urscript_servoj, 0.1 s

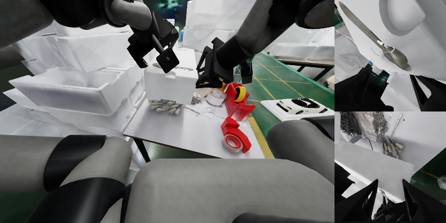R joints -1 120 86 -150 -62 -49 20, 357 -40 251, 51 41 -76, -86 17 -48, 58. L joints 20 112 99 -138 32 -1 -73, 429 92 294, 67 -18 -72, -31 81 -50, 90. Torso joints 408. Base. Camera 65 61 392, 70 1 -71, 0 -100 -1
servoj([-0.0178, 2.0983, 1.5034, -2.6183, -1.0904, -0.8580, 0.3496]) # right
rq_move(91) # right
servoj([0.3472, 1.9561, 1.7245, -2.4153, 0.5505, -0.0189, -1.2688]) # left
rq_move(0) # left
set_torso([0.408])
set_base([0.000, 0.000, 0.0000])

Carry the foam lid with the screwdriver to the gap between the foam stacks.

rq_move(90) # right
servoj([0.3476, 1.9572, 1.7263, -2.4181, 0.5529, -0.0196, -1.2651]) # left
rq_move(2) # left
set_base([0.008, -0.005, 0.0083])
